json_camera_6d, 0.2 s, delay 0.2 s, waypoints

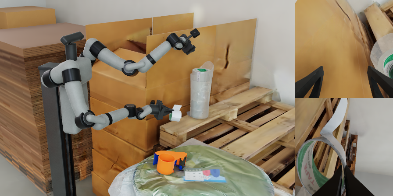R 140 72 1965, 94 7 34, 18 -94 -29, 4. L 261 -314 2108, 51 6 86, 51 78 -36, 64. Camera 874, 0 -94 -34
{"right": {"position": [0.140, 0.072, 1.965], "rotation": [-0.298, -0.333, 0.895, 0.175, -0.940, -0.291], "gripper": 0.004}, "left": {"position": [0.261, -0.314, 2.108], "rotation": [0.688, -0.625, -0.368, 0.513, 0.778, -0.363], "gripper": 0.064}}

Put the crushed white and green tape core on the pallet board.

{"right": {"position": [0.148, 0.082, 2.017], "rotation": [-0.355, -0.319, 0.879, 0.147, -0.947, -0.284], "gripper": 0.000}, "left": {"position": [0.273, -0.318, 2.090], "rotation": [0.704, -0.632, -0.324, 0.405, 0.731, -0.549], "gripper": 0.065}}
